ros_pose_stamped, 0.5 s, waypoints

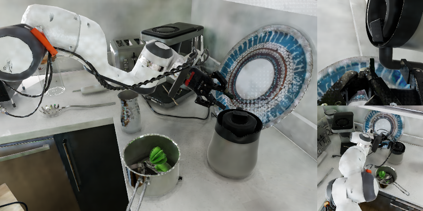R 739 -326 178, 10 -91 -39, -16 37 -91, 45. Camera 131 -556 550, 63 56 -53, 65 -76 -2
pose: {position: {x: 0.7387, y: -0.3261, z: 0.1779}, orientation: {x: 0.096, y: -0.829, z: 0.551, w: 0.002}}
gripper: {position: 0.0449}

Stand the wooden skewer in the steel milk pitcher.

pose: {position: {x: 0.7436, y: -0.2381, z: 0.1682}, orientation: {x: 0.258, y: -0.908, z: 0.317, w: -0.097}}
gripper: {position: 0.0438}
